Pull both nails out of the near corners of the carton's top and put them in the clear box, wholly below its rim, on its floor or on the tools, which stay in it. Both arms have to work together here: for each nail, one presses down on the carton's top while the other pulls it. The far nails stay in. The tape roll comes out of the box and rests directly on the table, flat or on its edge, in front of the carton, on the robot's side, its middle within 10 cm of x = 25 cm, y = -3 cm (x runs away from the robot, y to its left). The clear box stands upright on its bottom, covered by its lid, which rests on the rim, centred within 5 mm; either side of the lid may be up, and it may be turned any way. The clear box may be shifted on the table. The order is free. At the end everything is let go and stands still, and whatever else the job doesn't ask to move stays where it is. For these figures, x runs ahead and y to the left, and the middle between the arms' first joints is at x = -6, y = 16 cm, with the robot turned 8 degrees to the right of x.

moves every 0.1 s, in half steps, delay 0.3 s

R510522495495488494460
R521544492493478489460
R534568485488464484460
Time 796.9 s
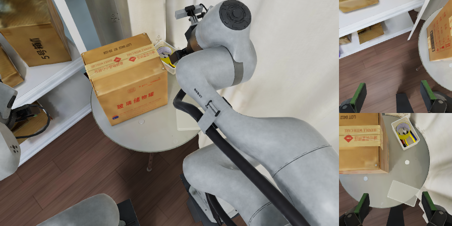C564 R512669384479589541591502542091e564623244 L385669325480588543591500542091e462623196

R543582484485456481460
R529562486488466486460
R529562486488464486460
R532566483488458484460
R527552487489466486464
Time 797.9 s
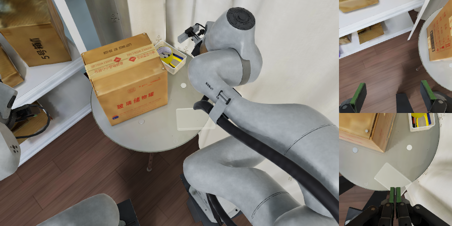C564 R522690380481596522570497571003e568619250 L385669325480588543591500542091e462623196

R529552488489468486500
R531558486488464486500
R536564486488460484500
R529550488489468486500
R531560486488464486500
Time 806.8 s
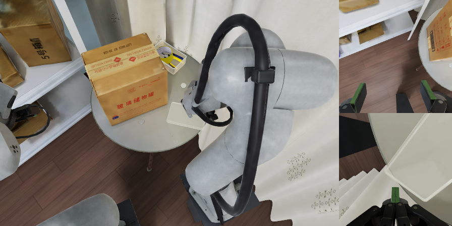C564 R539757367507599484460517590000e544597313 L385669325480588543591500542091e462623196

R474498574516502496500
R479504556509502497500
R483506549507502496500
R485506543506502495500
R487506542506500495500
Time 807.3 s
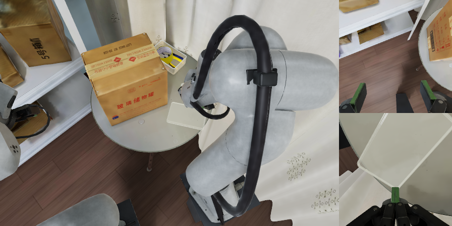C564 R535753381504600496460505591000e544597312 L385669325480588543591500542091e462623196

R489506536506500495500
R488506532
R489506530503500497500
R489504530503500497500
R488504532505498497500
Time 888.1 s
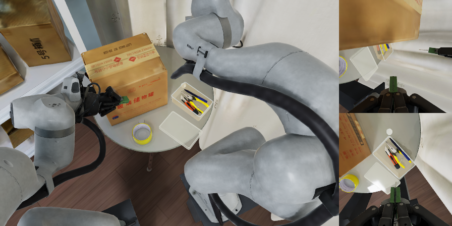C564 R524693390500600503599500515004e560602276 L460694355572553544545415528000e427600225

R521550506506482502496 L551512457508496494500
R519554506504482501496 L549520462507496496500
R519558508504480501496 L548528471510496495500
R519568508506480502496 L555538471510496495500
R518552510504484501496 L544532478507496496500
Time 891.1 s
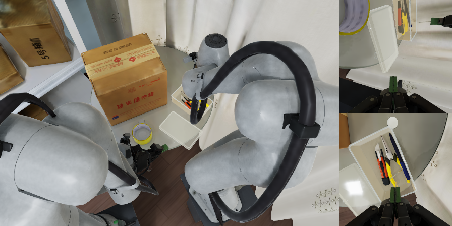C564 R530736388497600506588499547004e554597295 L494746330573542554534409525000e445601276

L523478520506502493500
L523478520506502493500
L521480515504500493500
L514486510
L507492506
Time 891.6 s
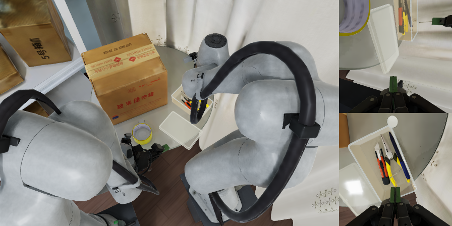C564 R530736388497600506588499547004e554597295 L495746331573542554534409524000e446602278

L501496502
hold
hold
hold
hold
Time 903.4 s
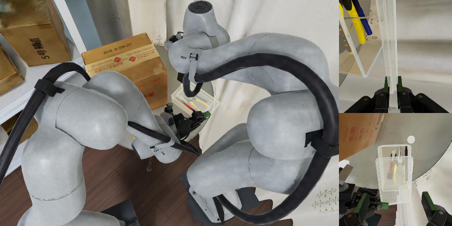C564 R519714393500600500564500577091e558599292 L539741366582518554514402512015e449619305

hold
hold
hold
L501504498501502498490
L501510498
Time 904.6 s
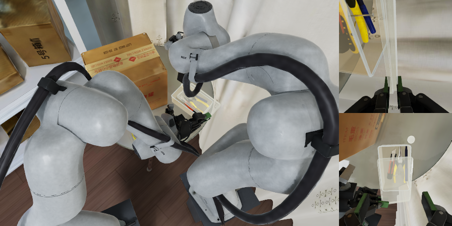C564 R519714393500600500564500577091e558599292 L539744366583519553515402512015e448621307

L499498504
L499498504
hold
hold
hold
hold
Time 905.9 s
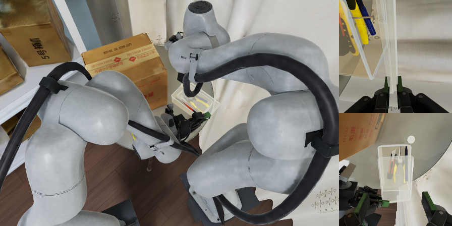C564 R519714393500600500564500577091e558599292 L539744366583517553514402511015e448622308

L502510501
L502504501
hold
L499502498
L497502497
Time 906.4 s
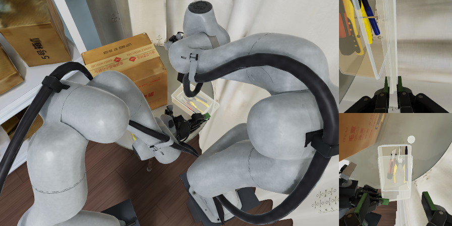C564 R519714393500600500564500577091e558599292 L539746366583517553513402511015e448624309

L495502494
L494502492500502500490e486502504
L494502492e486502504
L493500494
L492500498
L492498498
L495498496
L495500496
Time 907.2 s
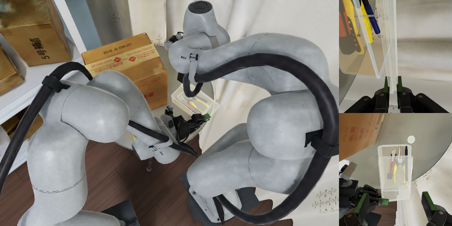C564 R519714393500600500564500577091e558599292 L539746366584517552514402511015e448624310

L495500494
L497500495
L497500495
hold
hold
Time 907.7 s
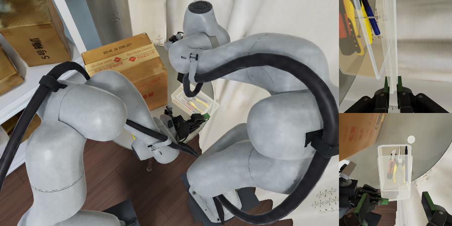C564 R519714393500600500564500577091e558599292 L538746366583517552513401511015e447624310

L499504498497500503526
L499506498494500507526
L499510498493500510525
L500510500492500512516
L501506504492500512507
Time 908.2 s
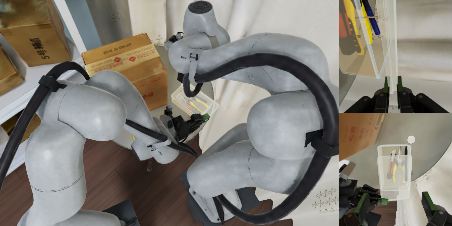C564 R519714393500600500564500577091e558599292 L538746365583517552514402511020e447624310

L502502509492498514500
L505496512493498510500
L506490514494498507500
L508488515495498503500
L508490515
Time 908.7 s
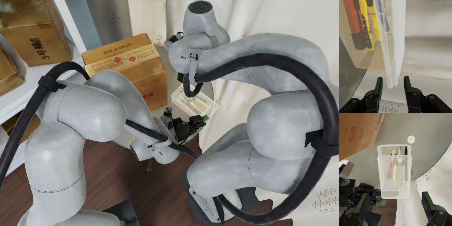C564 R519714393500600500564500577091e558599292 L537750363583524551520403514041e447624310

L508492515
L509492513
L508494507
L506496502
hold
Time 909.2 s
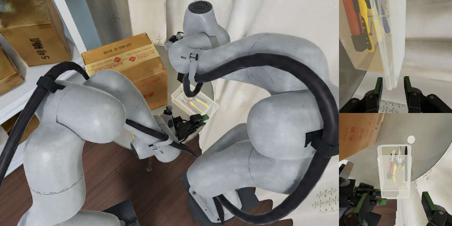C564 R519714393500600500564500577091e558599292 L537749365582526551521404516041e447623309

L498504501
L495504503
L495504503
L496504501
hold
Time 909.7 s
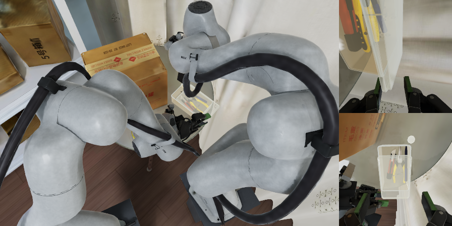C564 R519714393500600500564500577091e558599292 L538748365582527550521404517041e448622308

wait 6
L515500486
L528500475
L528500475
L531498474
L526498476
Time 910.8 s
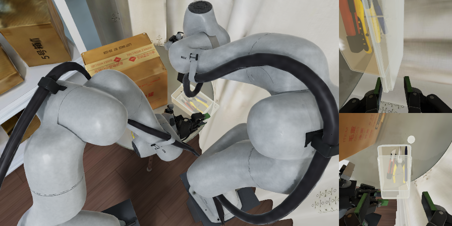C564 R519714393500600500564500577091e558599292 L538749365582527550522404517041e448622308

L523498478
L518498480
L513500485
L509488492
L506478500506498502500
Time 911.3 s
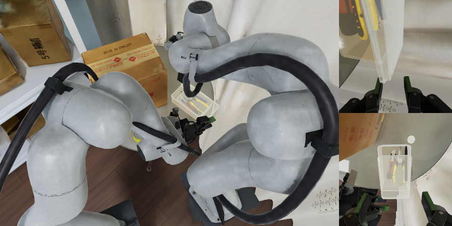C564 R519714393500600500564500577091e558599292 L544748361582527550521404518041e451622307

L504478501506498502500e485492495
L501480502505498504500e482492497
L499484504505498504500
L494488505503498503500
L492490506
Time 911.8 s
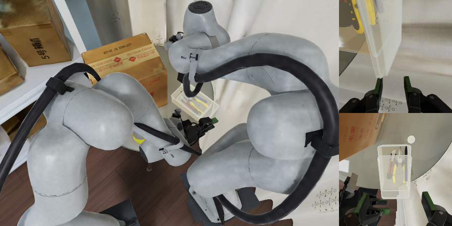C564 R519714393500600500564500577091e558599292 L546747359583527550520404518041e452621306

L493492504
L495492503
L496494501
L498496499
L499498498
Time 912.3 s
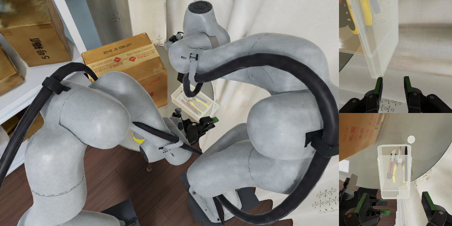C564 R519714393500600500564500577091e558599292 L546746360582527550521404517041e450621307

hold
hold
hold
hold
L494498505
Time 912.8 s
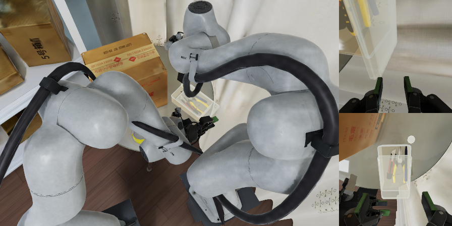C564 R519714393500600500564500577091e558599292 L546746360582527551522404517041e449621306

L488498511
L483498516
L478500518
L478502518
L478502516
L479502515
L479502515
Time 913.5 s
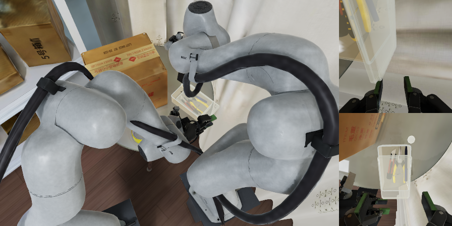C564 R519714393500600500564500577091e558599292 L543745362581527552522404517041e448620306

L486502511
L486502511
L489500509
L489500509
L488500511e486502506
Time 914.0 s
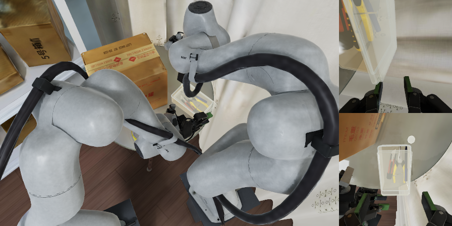C564 R519714393500600500564500577091e558599292 L540745365581527553522404515041e446620307

L486502512e486504506
L488502513
L493502508
L501502504
L506502502
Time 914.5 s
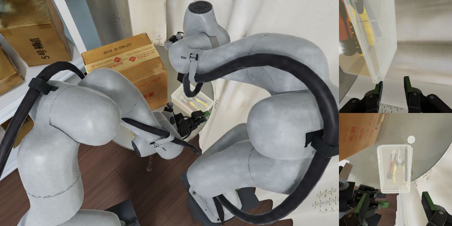C564 R519714393500600500564500577091e558599292 L537745367581527553523404515041e445620307

L506500502
L506500502
L506502502
L505502504
L505502504
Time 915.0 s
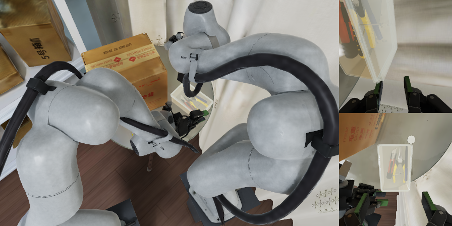C564 R519714393500600500564500577091e558599292 L536745367581527552522404515041e444620307

L503502505
L503504503
L502504501
L502504501
L502506501
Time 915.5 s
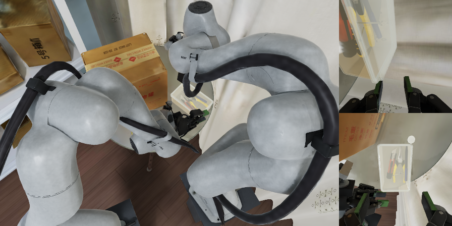C564 R519714393500600500564500577091e558599292 L536745367582527551521404517041e444620307

L514504488
L528504475
L534482464
L533460460
L523436459
L509416457505496506500
L496428465505496506500
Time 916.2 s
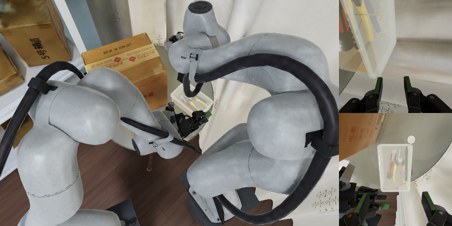C564 R519714393500600500564500577091e558599292 L540744365583527549520404518041e445620306

L487446473505496506500
L483468480
L483484487
L486490490
L488492490
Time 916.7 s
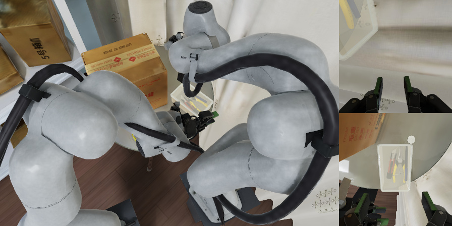C564 R519714393500600500564500577091e558599292 L544735361583527550521404517041e446614299

L492490493
L495490494
L499490496
L501494498
hold
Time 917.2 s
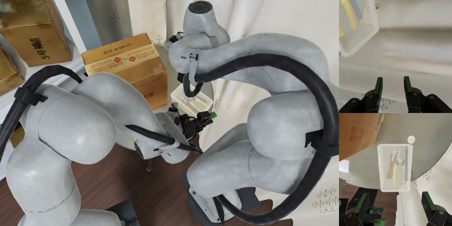C564 R519714393500600500564500577091e558599292 L542734359581528551522404517041e446612297

hold
hold
hold
hold
hold
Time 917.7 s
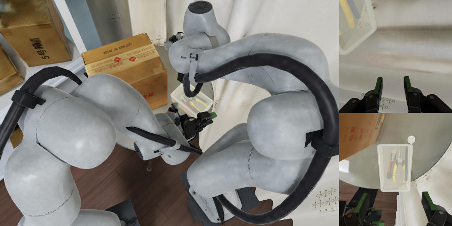C564 R519714393500600500564500577091e558599292 L542733359581528551523404516041e446611295

hold
L504502501
L504504499
L502504499
L502504499
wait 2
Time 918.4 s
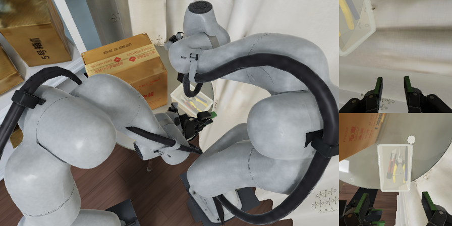C564 R519714393500600500564500577091e558599292 L542733359581527551522404516041e446611295

hold
hold
hold
hold
hold
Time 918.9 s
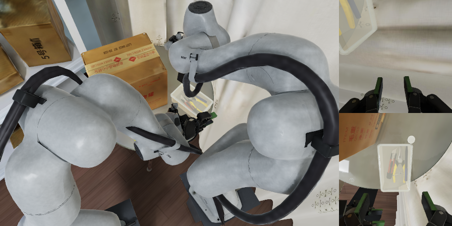C564 R519714393500600500564500577091e558599292 L542733359581527551522404517041e446611295

hold
hold
hold
hold
hold
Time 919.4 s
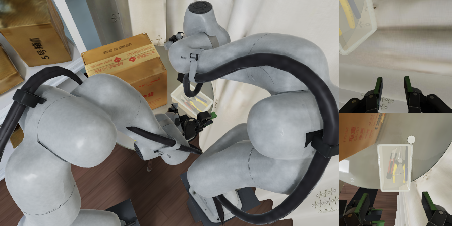C564 R519714393500600500564500577091e558599292 L542733359581527551522404517041e446611295

hold
hold
hold
hold
hold
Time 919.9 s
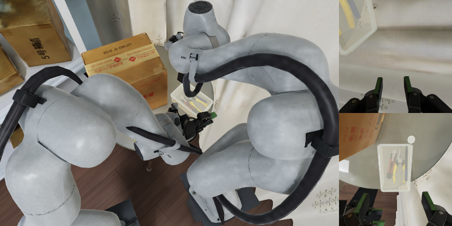C564 R519714393500600500564500577091e558599292 L542733359581527551522404517041e446611295

done
